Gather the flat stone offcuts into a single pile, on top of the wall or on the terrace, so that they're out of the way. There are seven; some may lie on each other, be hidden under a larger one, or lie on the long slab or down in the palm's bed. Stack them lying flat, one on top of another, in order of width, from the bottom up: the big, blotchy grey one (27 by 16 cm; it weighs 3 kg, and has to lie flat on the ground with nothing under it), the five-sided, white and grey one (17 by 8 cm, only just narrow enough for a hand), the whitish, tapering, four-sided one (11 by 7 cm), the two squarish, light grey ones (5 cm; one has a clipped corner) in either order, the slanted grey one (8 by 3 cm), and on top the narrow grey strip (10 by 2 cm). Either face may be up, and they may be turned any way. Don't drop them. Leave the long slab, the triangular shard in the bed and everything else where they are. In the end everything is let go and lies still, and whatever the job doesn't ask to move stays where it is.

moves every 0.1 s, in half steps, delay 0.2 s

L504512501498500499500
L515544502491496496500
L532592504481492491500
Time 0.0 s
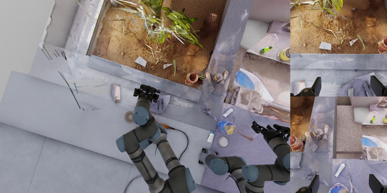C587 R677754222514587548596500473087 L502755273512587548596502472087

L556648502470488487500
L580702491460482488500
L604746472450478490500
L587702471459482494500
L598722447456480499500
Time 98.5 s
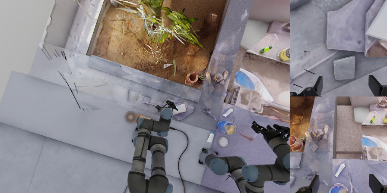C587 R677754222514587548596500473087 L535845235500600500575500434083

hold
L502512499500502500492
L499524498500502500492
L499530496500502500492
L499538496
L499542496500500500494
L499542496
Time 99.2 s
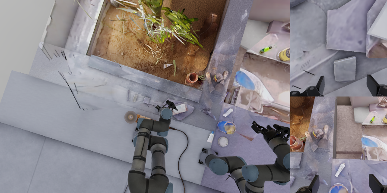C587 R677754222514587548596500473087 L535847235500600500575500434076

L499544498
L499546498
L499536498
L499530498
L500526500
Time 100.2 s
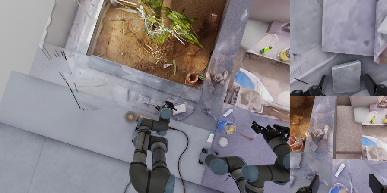C587 R677754222514587548596500473087 L535857235500600500575500434071

hold
L499500498500500500460
L499500498500500500460
L499500498500500500460
L499500498498500501460
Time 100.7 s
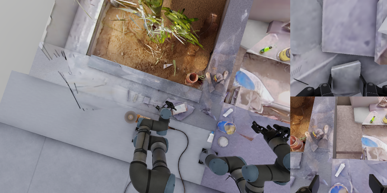C587 R677754222514587548596500473087 L535858235500600500575500434047

hold
hold
hold
hold
L499490498
L499480498
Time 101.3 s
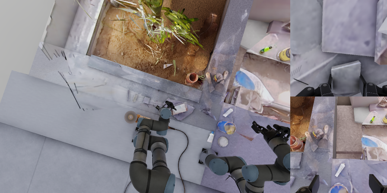C587 R677754222514587548596500473087 L535858235500600500575500434047

L500468500
L501458502
L501452502
L501450502
L501456502
L500456500
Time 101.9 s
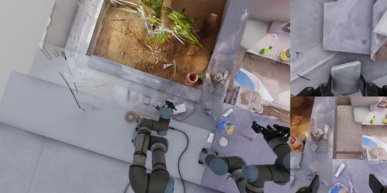C587 R677754222514587548596500473087 L534853234500600499575499434047

L500456500
L500452500
L500450500
L500462500
L500472500
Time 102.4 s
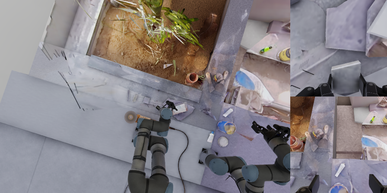C587 R677754222514587548596500473087 L534846234500600499575499434047

L500484500
L501490502
L501494502
L501496502
hold
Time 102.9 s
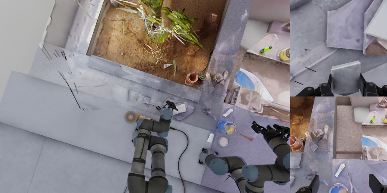C587 R677754222514587548596500473087 L534843234500600499575499434047

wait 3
L516492506500510500490
L562478523500536500490
L627462541500568500490
L692456546500594500490
L730460541502606499490
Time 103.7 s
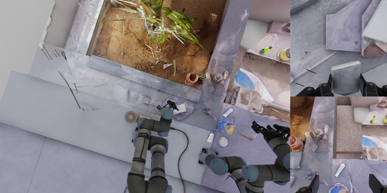C587 R677754222514587548596500473087 L537841236500600499571500430047

L715472524502594499490
L662484511500568500490
L604494501500542500490
L556498500500522500490
L527500499500510500490
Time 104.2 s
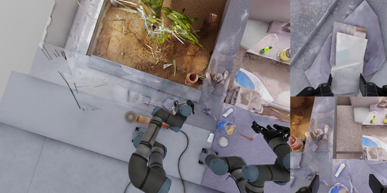C587 R677754222514587548596500473087 L565836241500600500533500406047

L513500501
L506500500
hold
hold
hold
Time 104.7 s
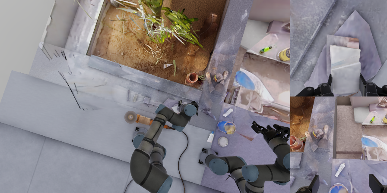C587 R677754222514587548596500473087 L571836241500600500526500403047

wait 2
L498512501
L498524501
L496526501
L498532501
L498534499
L498526499
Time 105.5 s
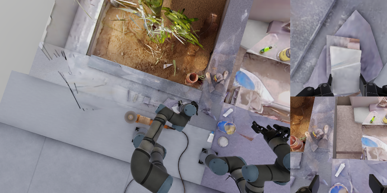C587 R677754222514587548596500473087 L571838241500600500526500403047

L498522499
L500518500
L500516500
L500516500
L499512498
